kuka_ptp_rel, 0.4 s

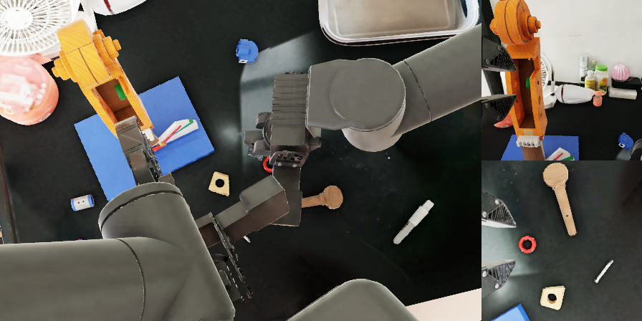R joints -86 -54 109 -134 16 26 73, 317 -121 68, 2 0 -100, 53 85 1, 42. L joints -140 9 -123 -142 134 41 78, 383 50 279, 86 -3 -50, -50 3 -86, 31. Camera 190 1 928, 16 -8 -98, -46 -89 0

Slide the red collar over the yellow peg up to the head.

R: PTP_REL {A1 2.86, A2 1.58, A3 1.88, A4 1.27, A5 1.75, A6 2.12, A7 -2.36}
R: GRIP(43.8)
L: GRIP(32.5)
